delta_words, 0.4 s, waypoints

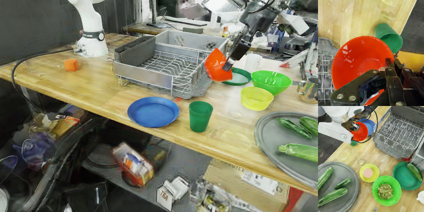R 199 226 550, -37 93 -4, -26 -14 -96, 7. Camera 440, 1 55 83, 100 -1 0

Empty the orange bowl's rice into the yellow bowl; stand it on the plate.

R left 69 down 12 near 6 tipaway 10 ccw 10 tipright 16 close 7
